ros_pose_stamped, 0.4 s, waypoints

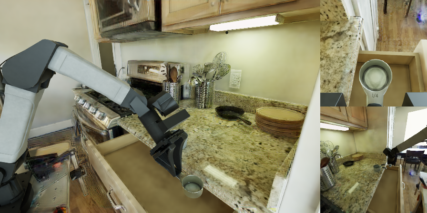R 438 -188 25, 25 -71 -66, -96 -28 -6, 22. Camera 222 -498 361, 45 83 -33, 87 -48 -3
pose: {position: {x: 0.4375, y: -0.1880, z: 0.0246}, orientation: {x: 0.721, y: -0.557, z: 0.346, w: 0.225}}
gripper: {position: 0.0219}

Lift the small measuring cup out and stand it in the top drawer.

pose: {position: {x: 0.4152, y: -0.1870, z: -0.0974}, orientation: {x: 0.731, y: -0.557, z: 0.302, w: 0.254}}
gripper: {position: 0.0000}
